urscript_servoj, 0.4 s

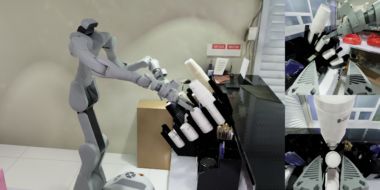R joints 8 -41 -106 -100 98 0 -43, 610 -45 330, 84 21 -50, 25 -97 0, 77. L joints 75 30 -1 -126 -12 51 -43, 422 100 320, 60 -63 -50, -73 -69 -1, 119. Base. Camera 931 -1700 1018, -35 87 -34, 93 37 0
servoj([0.1458, -0.7238, -1.8521, -1.7375, 1.7134, 0.0060, -0.7564]) # right
rq_move(91) # right
servoj([1.3091, 0.5305, -0.0238, -2.2058, -0.2086, 0.8906, -0.7428]) # left
rq_move(3) # left
set_base([0.000, 0.000, 0.0000])

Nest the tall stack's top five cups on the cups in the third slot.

servoj([0.2517, -0.8775, -1.8291, -2.0148, 1.8017, -0.0684, -0.8797]) # right
rq_move(89) # right
rq_move(0) # left
set_base([0.000, 0.000, 0.0002])
